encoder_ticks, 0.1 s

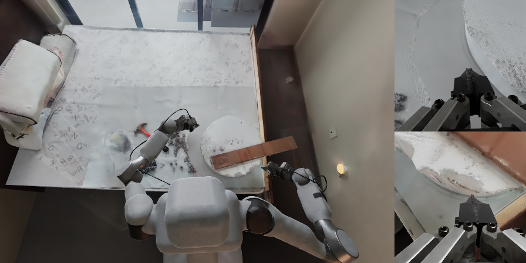R joints -124 29 60 99 23 -7 -46, 253 -428 167, 34 38 -86, 76 -65 1, 0. L joints 23 -67 23 -67 -15 29 39, 584 -23 155, 28 -60 -75, -91 -42 -1, 0. Camera 31 -10 1487, 36 0 -93, -5 -100 -2
640,2382,2735,3173,2312,1969,1521,0,2310,1281,2305,1291,1876,2373,2496,0

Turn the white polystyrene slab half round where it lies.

662,2374,2697,3144,2311,1990,1529,0,2250,1225,2337,1392,1893,2340,2542,0
